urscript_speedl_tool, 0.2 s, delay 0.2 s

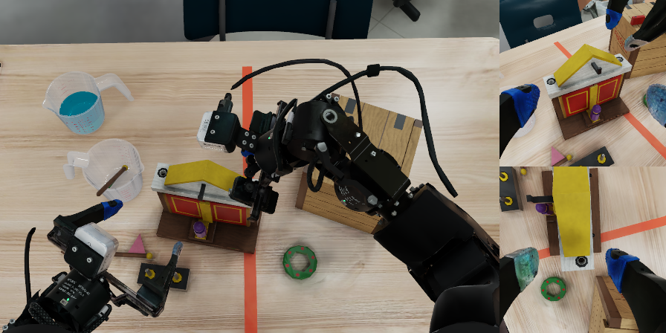R -11 675 306, -43 89 15, 24 -4 97, 56. L -129 643 220, 53 26 80, 83 3 -56, 92. Camera 865, 0 90 43, 100 0 0

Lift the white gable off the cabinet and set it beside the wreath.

speedl(in_tool([0.015, 0.010, 0.022, 0.09, -0.11, -0.10]), a=5) # right
rq_move(101) # right
speedl(in_tool([0.000, 0.000, 0.000, 0.00, 0.00, 0.00]), a=5) # left
rq_move(0) # left
